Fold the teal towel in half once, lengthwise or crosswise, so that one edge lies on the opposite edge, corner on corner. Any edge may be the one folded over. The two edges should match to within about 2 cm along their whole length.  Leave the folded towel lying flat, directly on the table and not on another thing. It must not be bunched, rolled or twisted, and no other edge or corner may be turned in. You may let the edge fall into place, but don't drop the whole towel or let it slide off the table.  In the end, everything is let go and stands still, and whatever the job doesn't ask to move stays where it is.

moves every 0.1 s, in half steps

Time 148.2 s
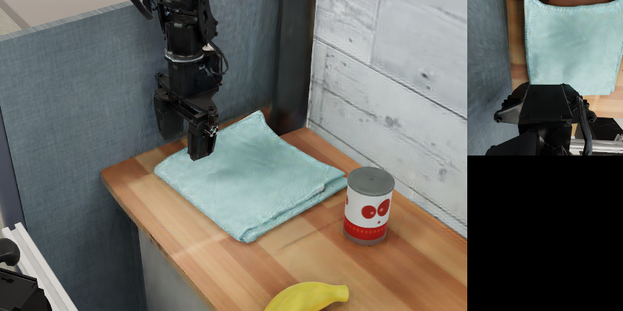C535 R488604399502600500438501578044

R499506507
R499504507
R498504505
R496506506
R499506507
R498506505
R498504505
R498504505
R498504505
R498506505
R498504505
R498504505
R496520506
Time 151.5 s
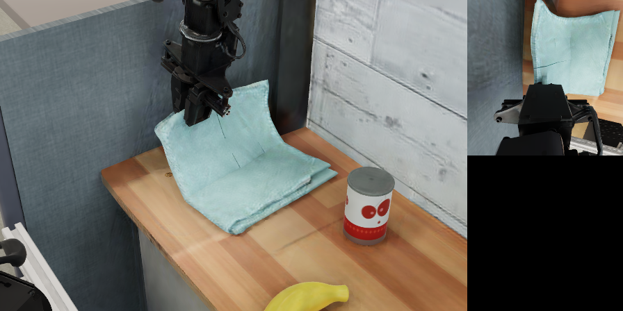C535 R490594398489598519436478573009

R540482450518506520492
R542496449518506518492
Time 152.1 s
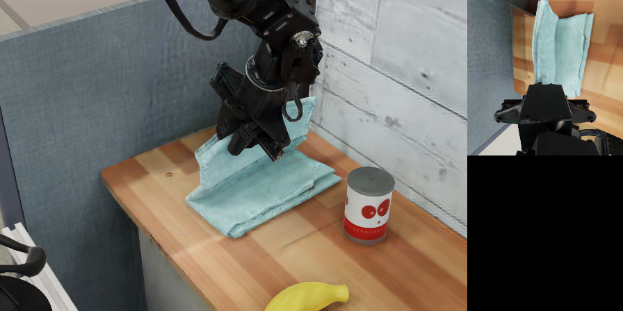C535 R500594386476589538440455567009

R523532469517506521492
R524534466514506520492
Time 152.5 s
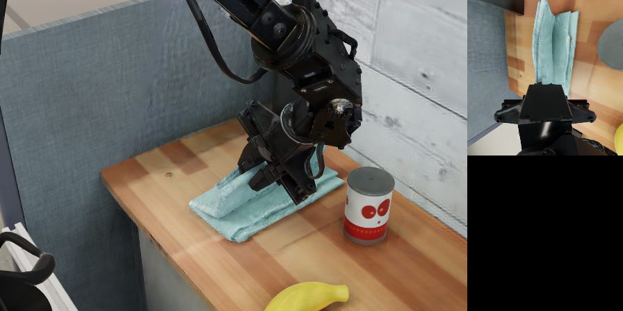C535 R505600380467582547446443561009

R514518478503504510492
R506512488502504508492
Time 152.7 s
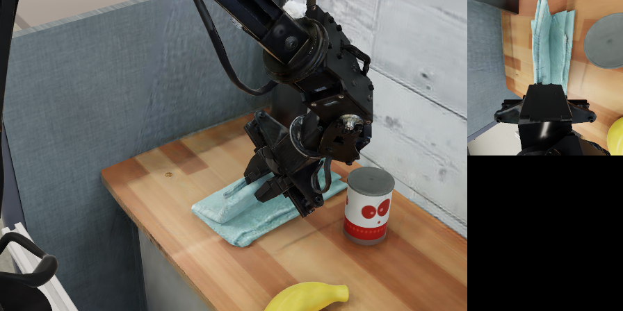C535 R506601378466581548446442561009

R507510492501504506492
R506510490
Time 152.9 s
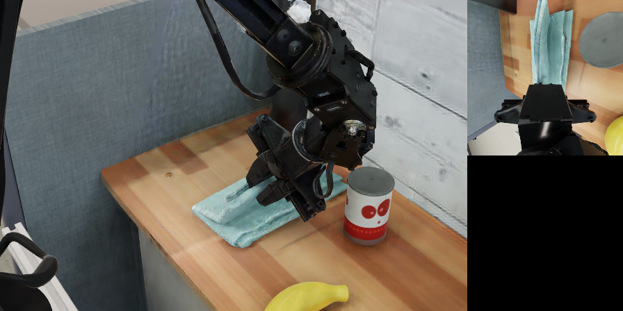C535 R507602377466581548447441561009

R507512488
R508512489
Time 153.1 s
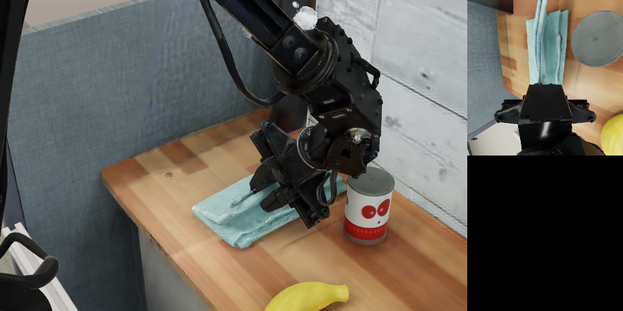C535 R508602377466581548448441561009

R508512489
R508512489
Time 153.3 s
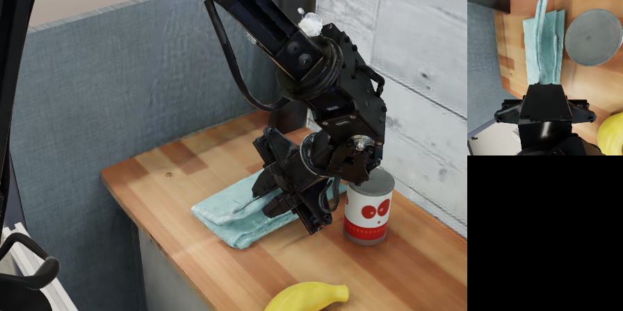C535 R508604375465580548448441561009

R505508493
R502506495
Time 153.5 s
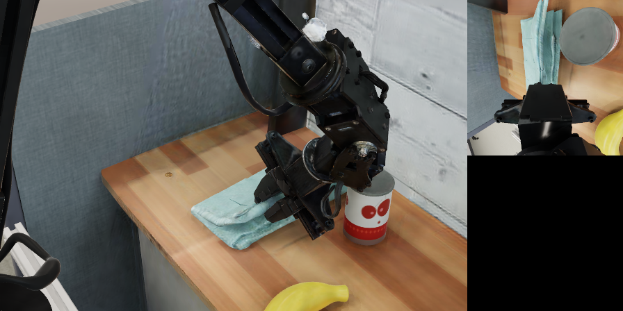C535 R509604375465580548449440562009

R501504497
hold
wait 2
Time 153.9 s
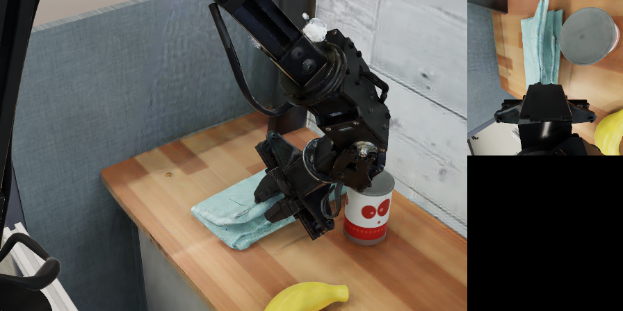C535 R509604375465580548449440562009

hold
hold
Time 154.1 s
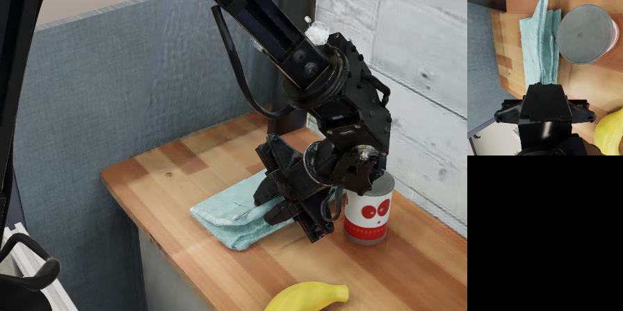C535 R508604374464580548450440562009

hold
hold
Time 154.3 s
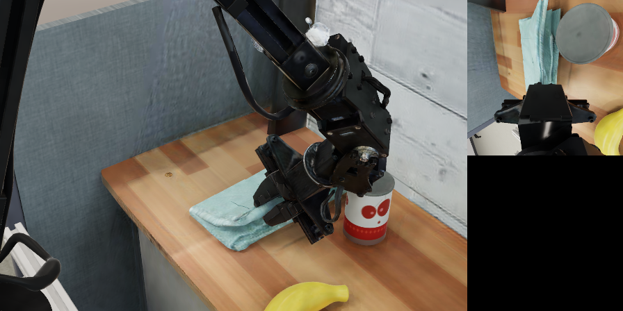C535 R508605374464580548450440562009

R502500499500500500540
R502502499500500500540
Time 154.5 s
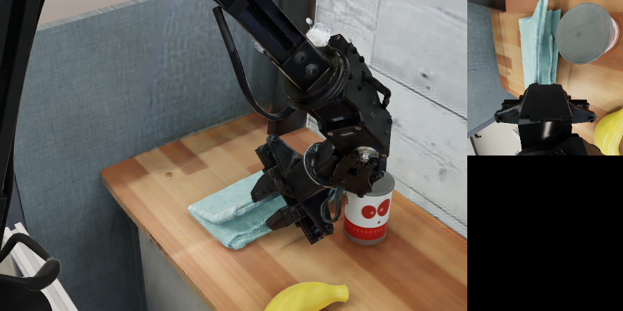C535 R508605374464580548450440562027

R505500493499500498532
R509496491498500496512
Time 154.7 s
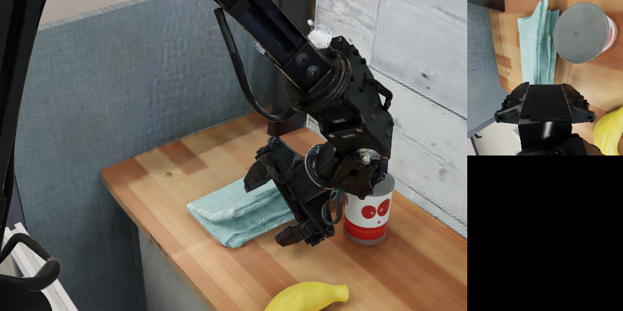C535 R509605374464580548450440562048

R514480487495500494500
R517462481489500492500
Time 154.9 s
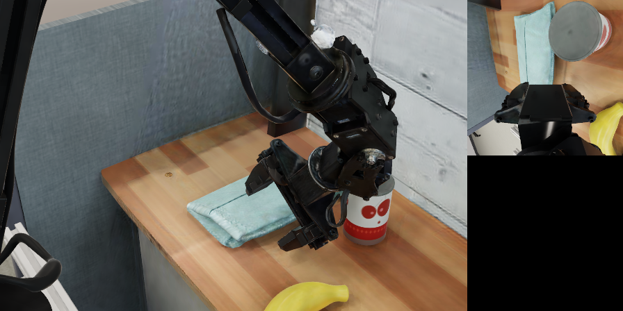C535 R509604372463581545450442564049

R524442475481500485500
R529420473478500477500
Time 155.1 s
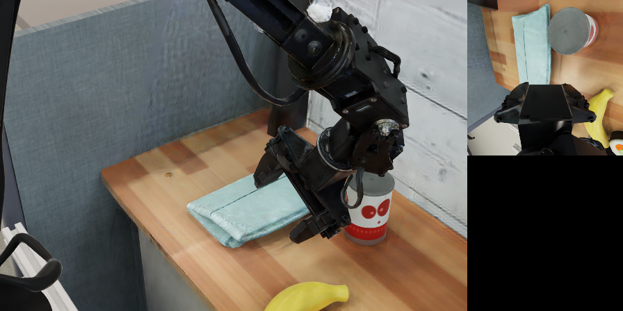C535 R512598369468587538447450568049

R529412473476500474500
R530410470474500473500
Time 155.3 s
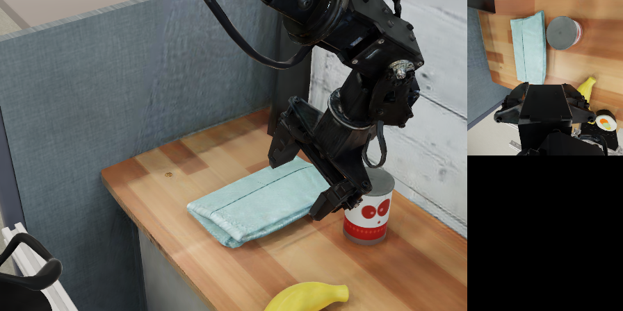C535 R515590365475592530444461573049

R517444485484500481500
R504478500498498492500
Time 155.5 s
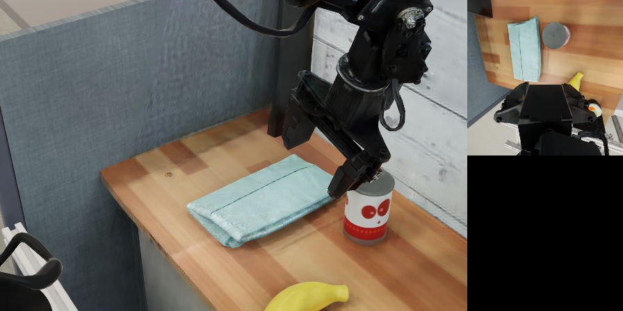C535 R517585364481595526442467575049

R499494503
hold
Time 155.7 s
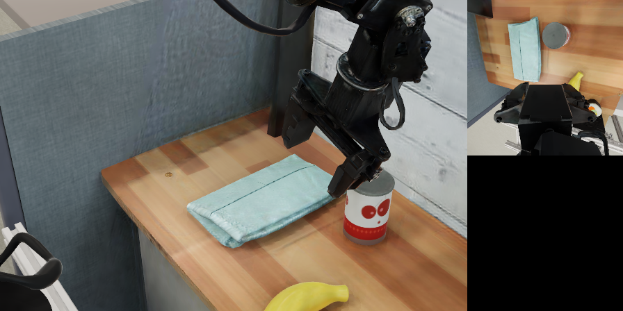C535 R517585364481595527442467574049

hold
hold
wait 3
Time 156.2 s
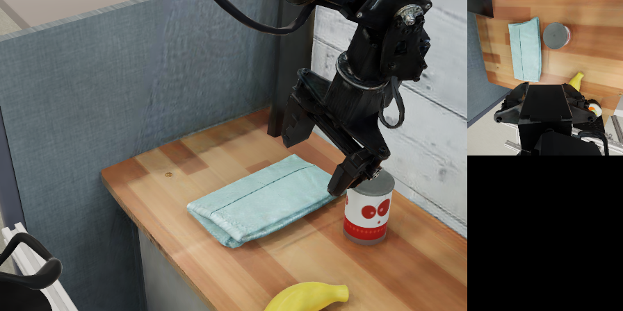C535 R517585364481595526441468574049

hold
hold
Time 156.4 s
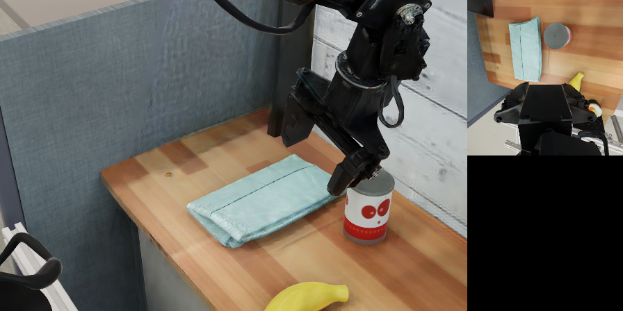C535 R517585364481595526441468574049

hold
hold
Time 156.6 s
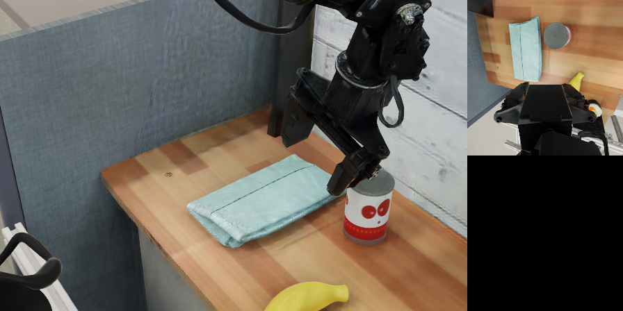C535 R517585364481595526441468574049

hold
hold
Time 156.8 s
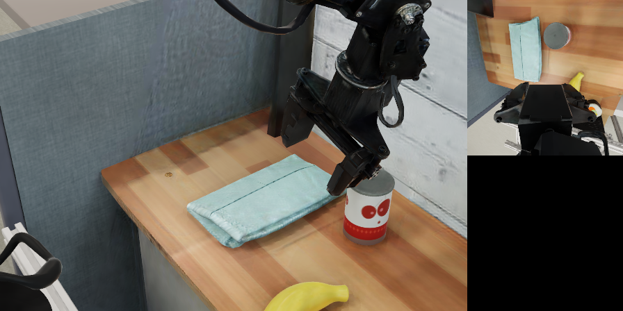C535 R517585364481595526441468574049

hold
hold
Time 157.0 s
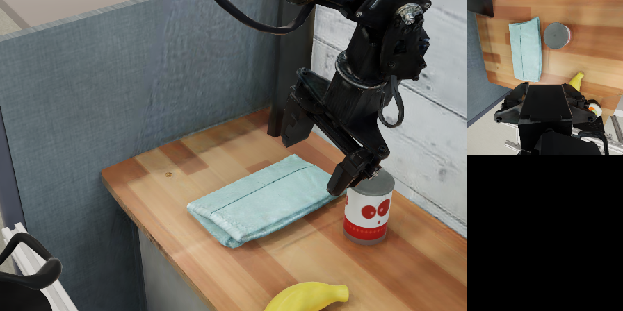C535 R517585364481595526441468574049

hold
hold
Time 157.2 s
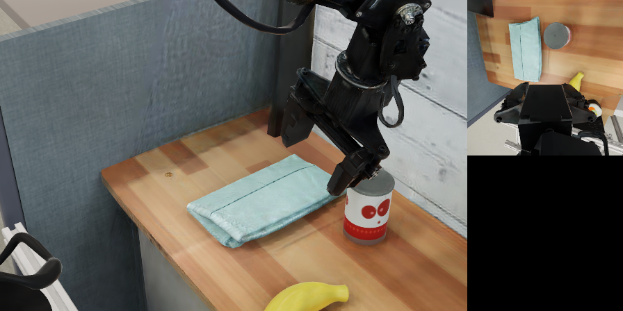C535 R517585364481595526441468574049

hold
hold
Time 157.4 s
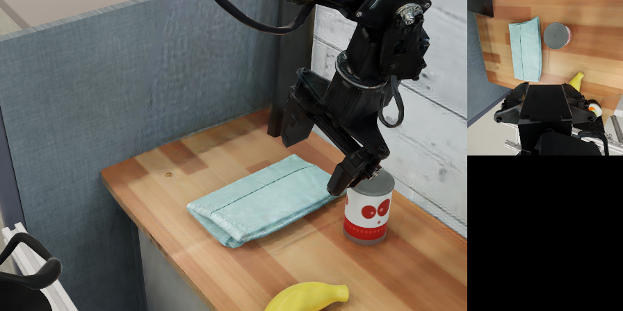C535 R517585364481595526441468574049

done
